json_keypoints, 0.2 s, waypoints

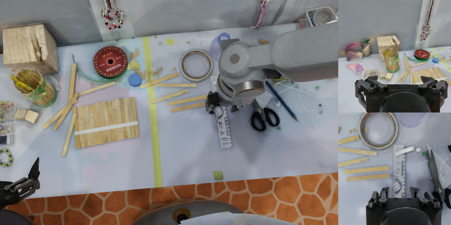R 357 -141 15, 0 0 -100, -9 -100 0, 50. L 304 340 182, 79 -21 -57, -26 -97 0, 102. Camera 95 52 1004, 28 -6 -96, -20 -98 0
{"right": {"points": [357.6, -141.3, 134.9, 360.5, -106.1, 15.0, 354.3, -175.8, 14.8]}, "left": {"points": [208.5, 365.7, 250.8, 287.9, 281.5, 182.0, 319.2, 399.2, 182.1]}}

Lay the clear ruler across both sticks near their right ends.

{"right": {"points": [357.2, -140.1, 131.7, 360.2, -105.4, 11.5, 354.4, -176.0, 11.8]}}
